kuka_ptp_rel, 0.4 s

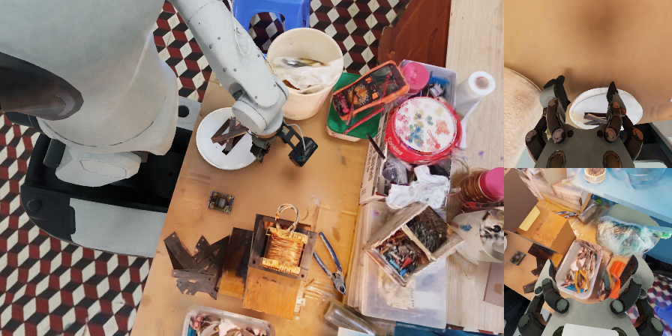R joints -129 -65 130 -103 -63 -49 13, 257 -449 222, 76 31 -57, 38 -93 0, 121. L joints 80 -84 -43 -77 81 16 -65, 253 54 16, 12 -2 -99, -47 -88 -4, 72. Camera 256 -229 848, -4 25 -97, 99 17 0

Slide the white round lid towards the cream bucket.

L: PTP_REL {A1 7.23, A2 6.03, A3 0.46, A4 -8.43, A5 0.68, A6 1.56, A7 0.07}
L: GRIP(72.4)
